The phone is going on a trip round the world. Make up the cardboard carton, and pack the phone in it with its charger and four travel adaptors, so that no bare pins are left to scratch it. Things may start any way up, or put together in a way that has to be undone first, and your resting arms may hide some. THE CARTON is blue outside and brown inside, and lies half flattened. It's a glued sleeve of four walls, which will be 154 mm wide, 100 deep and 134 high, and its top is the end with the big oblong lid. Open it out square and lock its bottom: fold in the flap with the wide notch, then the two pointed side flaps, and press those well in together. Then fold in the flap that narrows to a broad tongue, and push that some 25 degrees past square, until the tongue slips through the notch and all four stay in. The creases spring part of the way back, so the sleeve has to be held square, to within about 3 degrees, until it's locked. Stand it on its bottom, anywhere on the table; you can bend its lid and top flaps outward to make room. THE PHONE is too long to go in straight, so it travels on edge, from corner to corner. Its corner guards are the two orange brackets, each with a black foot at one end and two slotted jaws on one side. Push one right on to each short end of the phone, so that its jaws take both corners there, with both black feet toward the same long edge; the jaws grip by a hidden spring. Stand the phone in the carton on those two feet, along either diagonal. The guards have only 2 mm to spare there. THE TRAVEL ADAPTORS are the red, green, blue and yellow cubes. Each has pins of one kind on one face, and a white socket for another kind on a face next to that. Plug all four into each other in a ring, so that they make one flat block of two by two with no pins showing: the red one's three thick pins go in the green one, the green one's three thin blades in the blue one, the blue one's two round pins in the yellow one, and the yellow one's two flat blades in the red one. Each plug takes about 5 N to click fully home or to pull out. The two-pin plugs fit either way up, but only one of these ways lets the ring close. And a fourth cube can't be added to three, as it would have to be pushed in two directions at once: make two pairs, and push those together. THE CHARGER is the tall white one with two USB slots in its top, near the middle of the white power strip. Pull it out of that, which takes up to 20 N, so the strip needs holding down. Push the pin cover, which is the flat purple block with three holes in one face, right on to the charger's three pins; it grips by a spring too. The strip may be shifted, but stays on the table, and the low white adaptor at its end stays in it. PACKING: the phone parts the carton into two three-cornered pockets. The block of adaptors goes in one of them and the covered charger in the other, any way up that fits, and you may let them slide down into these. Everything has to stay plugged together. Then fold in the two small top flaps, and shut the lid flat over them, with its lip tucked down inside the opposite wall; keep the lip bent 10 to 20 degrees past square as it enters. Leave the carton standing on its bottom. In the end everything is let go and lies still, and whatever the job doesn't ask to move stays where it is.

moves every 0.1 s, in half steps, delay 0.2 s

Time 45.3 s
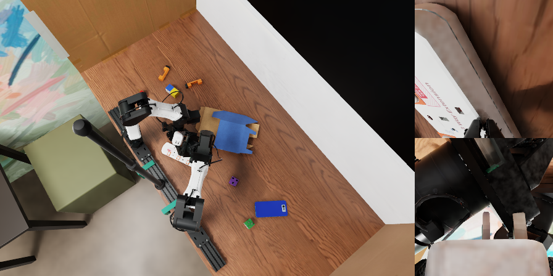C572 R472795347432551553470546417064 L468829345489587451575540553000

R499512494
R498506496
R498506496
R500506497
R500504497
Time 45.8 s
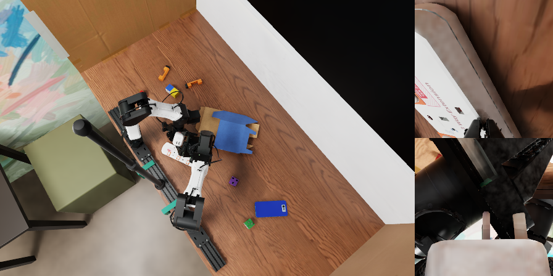C572 R472797346433552553469545416064 L468829345489587451575540553000

R501504498
R502504501
hold
R509498494
R515490489498502499490
R525488476
R539482467
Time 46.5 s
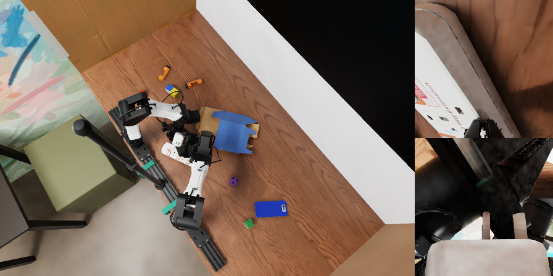C572 R472797346432552552470545416064 L468829345489587451575540553000

R547482460
R541470471508500499490
R534456480518498499490
R519452487520496500490
R515454489517494500490
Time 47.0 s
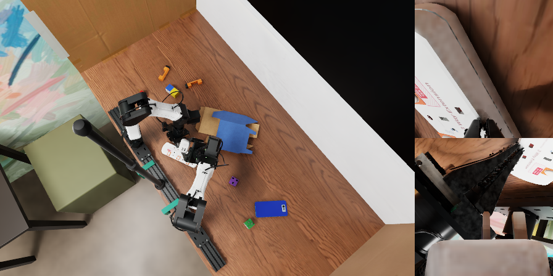C572 R479800339434557549467537413064 L468829345489587451575540553000

R512458487513496502490
R514456491516496502490
R514454495519498501490
R514452495517498500490
R513452492516498502490
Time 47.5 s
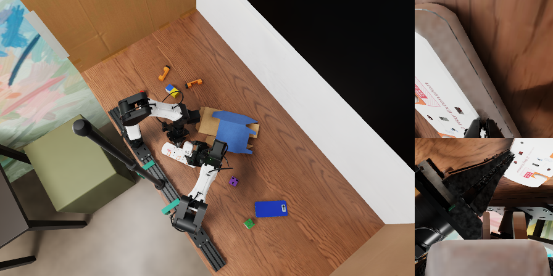C572 R483800335434557549468538413064 L468829345489587451575540553000

R511454495516498502490
R509454501517498500490
R502454504516496502490
R501454506514498501490
R503454507516498502490
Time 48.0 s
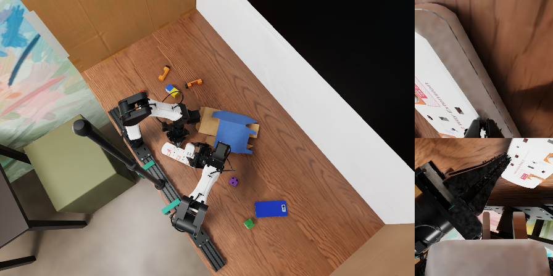C572 R485800333434556549469539413064 L468829345489587451575540553000

R503454510514500501490
R503458510513500502490
R501468508510500500490
R501480506
R500492503
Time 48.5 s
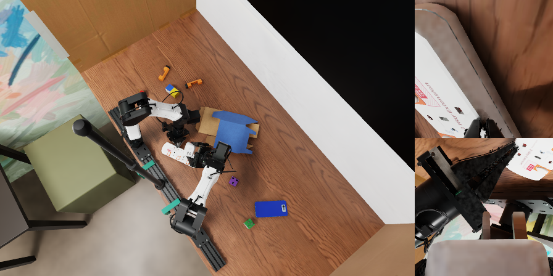C572 R485796334433554551469543415064 L468829345489587451575540553000

hold
hold
hold
R527510487493504500490 L499494502
R552522473486506499490 L500484503
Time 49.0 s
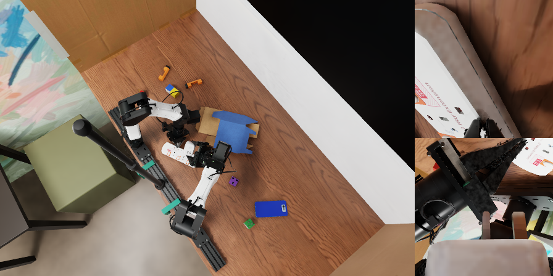C572 R485794334433552552469545416064 L468829345489587451575540553000

R571532467484506498490 L502476504
R550532482494500495490 L503476502
R549538481493498493490 L513470507502502494500
R554540473487500493490 L516462509503502492500
R572548466482504494490 L517456510503502490500
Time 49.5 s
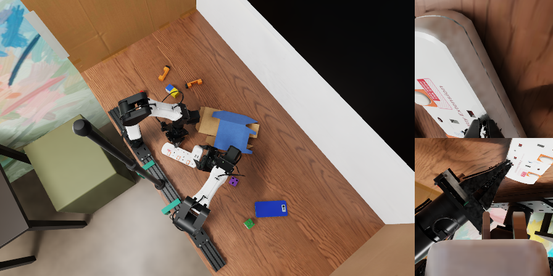C572 R495795329435556552463536414064 L466828345486586451573542553000

R553544474487500493490 L519464509504502488500
R552544473489498492490 L519472509503502490500
R556544467485498494490 L514476508501502491500
R571552460479502495490 L514478508501502491500
R550546469485498494490 L514480508501500491500
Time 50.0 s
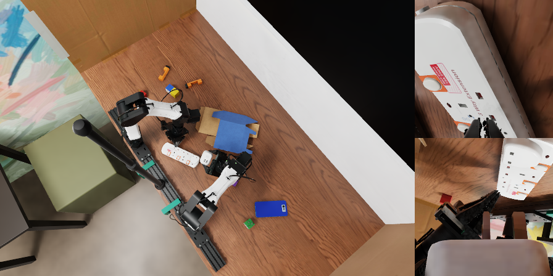C572 R506799323438560550458528414064 L466824345486586451574542553000

R548546468485496494490 L515480506503500490500
R554546463481498496490 L515480506501500491500
R569554456477502498490 L513482507503500492500
R546548464480498498490 L508490503
R544548463480498498490 L502496501
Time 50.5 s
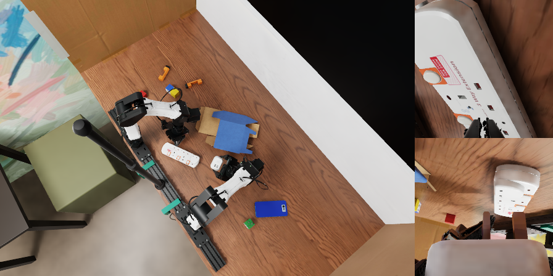C572 R519804318441566547454520413064 L468823346488587451575540553000

R552546459478498499490
R568554451476502500490
R545548458478498499490
R539548459477498501490
R539544459479498502490
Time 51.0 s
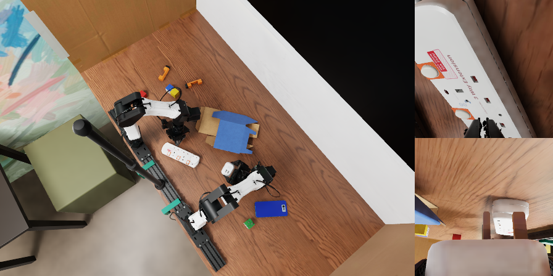C572 R532809311444571543450512414064 L468822346489587452575539553000

R548548458479500502490
R539546459478498504490
R523540468480496503490
R510544475485496504490
R500548480489496505490
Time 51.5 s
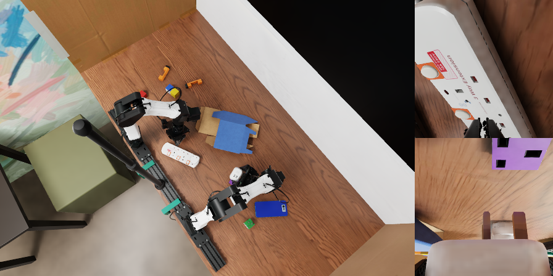C572 R541813306446575538447505415064 L468822346489587452575539553000

R497550483491496506490
R493550485491494506490
R490550483491494506490
R490548483491494506490
R486550482490496507490
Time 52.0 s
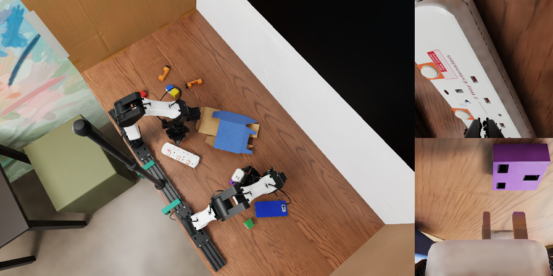C572 R544816305447576537447504415064 L468822346489587452575539553000

R481552481489496509490
R480548480490496510490
R480544480490496510490
R481540481490496510490
R481538481490496510490
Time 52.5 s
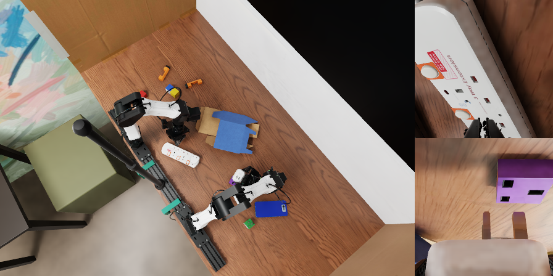C572 R544818306448577537447505415064 L468822346489587452575539553000

R481538481490496510490
R481536481491496509490
R485530484493496507490
R491516491495496504490
R498506496
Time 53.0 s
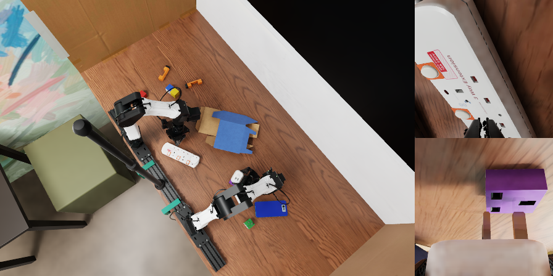C572 R543822304445576534448501415064 L468822346489587452575539553000

hold
hold
hold
hold
R493502503500498500490
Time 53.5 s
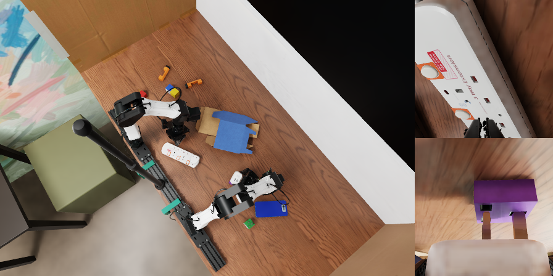C572 R542823303444576532449499414064 L468822346489587452575539553000

R489504505502494501490
R485506507502492501490
R488510506502494501490
R489512505
R491510506
R491508506
R493504507
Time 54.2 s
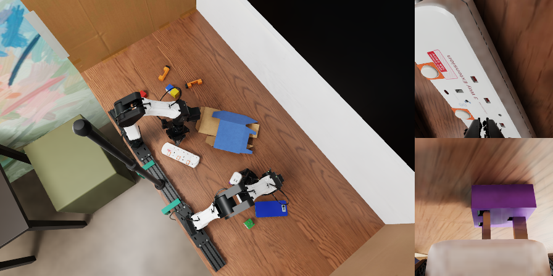C572 R542824303443576532450499413064 L468822346489587452575539553000

R493504507
R493504507
R493502507
R494502505
R496500502
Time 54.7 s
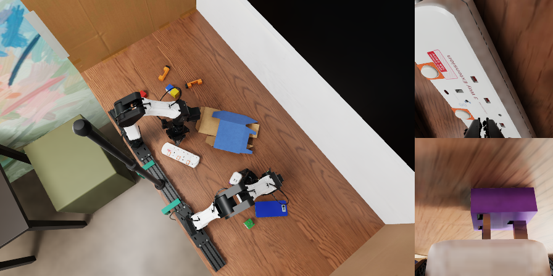C572 R541825303443576532451499413064 L468822346489587452575539553000

hold
hold
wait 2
R502500501503498500490
R503500502
R503500502
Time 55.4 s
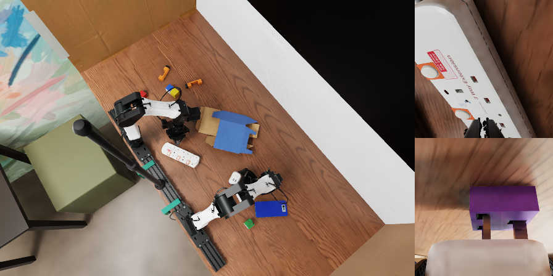C572 R541825303443576531452499412064 L468822346489587452575539553000

R503500502
R505498504
R505498504
R505500504
R506500502
R506502502
R506502502
R506504502
R506504502
R504506501
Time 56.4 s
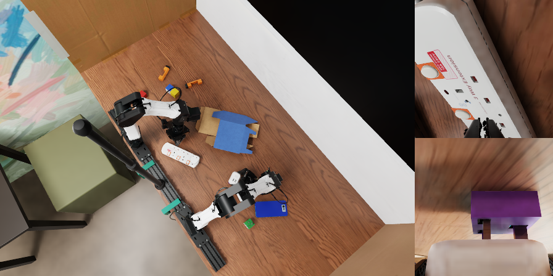C572 R540826303442575531453500412064 L468822346489587452575539553000

R504506501
R503506500
R503506500
hold
hold
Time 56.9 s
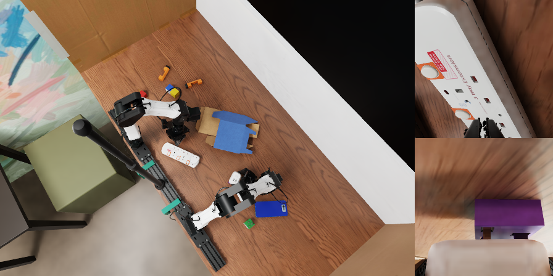C572 R541827304442575531453500412064 L468822346489587452575539553000

hold
hold
R501504498
R502510497
R501514496497498500490
R499516494
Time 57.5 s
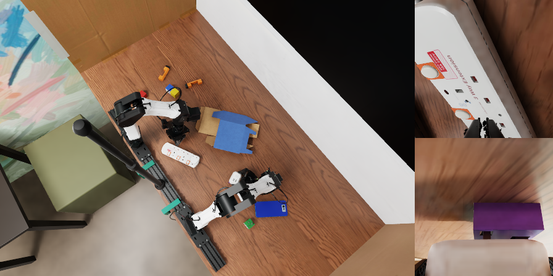C572 R541828304443576531453501412064 L468822346489587452575539553000

R500518493
R501520491
R501518488
R501516488498498503490
R497516490496498499490
R495516494494496495490
R496516492494498498490
